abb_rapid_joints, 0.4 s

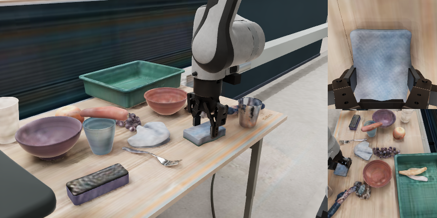R joints -7 14 -2 -154 3 168 49, 399 -68 24, 0 0 -100, -96 26 0, 58. Camera 23 597 409, 57 -72 -40, -79 -62 0
MoveAbsJ [-6.7,14.5,-2.2,-154.0,2.8,168.4,48.7], vmax, fine, tool0;
g_MoveTo 58.1;

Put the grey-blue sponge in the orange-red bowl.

MoveAbsJ [-5.8,12.9,-3.2,-154.5,2.3,167.5,48.9], vmax, fine, tool0;
g_MoveTo 18.0;
